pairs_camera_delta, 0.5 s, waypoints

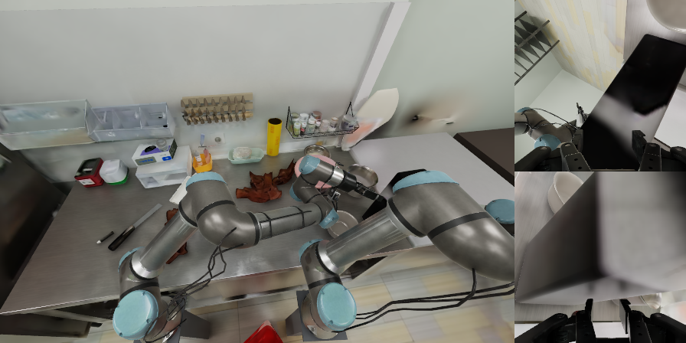R 718 161 899, -55 0 83, -10 -99 -7, 35. L 468 93 779, 91 39 12, -1 -26 96, 62. Camera 925, 0 -66 -75

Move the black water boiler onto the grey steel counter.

R: position x=+17 y=+5 z=-5 rotation rx=+0.0 ry=-0.2 rz=+0.2 grip=+35 | L: position x=-11 y=+1 z=-1 rotation rx=+0.0 ry=+0.0 rz=+0.0 grip=+17
